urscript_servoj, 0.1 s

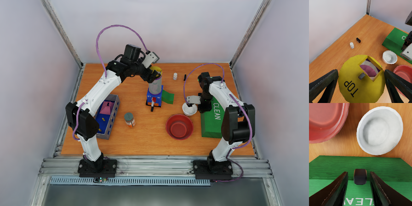R joints 8 98 76 -68 2 -78, 304 -267 110, -1 -2 -100, 100 -7 -1, 35. L joints -30 106 108 -43 19 16, 421 5 305, 46 -64 -61, -81 -59 0, 78. Camera -160 -12 966, 51 2 -86, 1 -100 -1
servoj([0.1412, 1.7185, 1.3194, -1.1791, 0.0275, -1.3630]) # right
rq_move(159) # right
servoj([-0.5165, 1.8435, 1.8876, -0.7432, 0.3342, 0.2742]) # left
rq_move(40) # left

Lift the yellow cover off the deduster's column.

servoj([0.1408, 1.7321, 1.2951, -1.1521, 0.0262, -1.3722]) # right
rq_move(173) # right
servoj([-0.5159, 1.8450, 1.8937, -0.7480, 0.3351, 0.2747]) # left
rq_move(53) # left
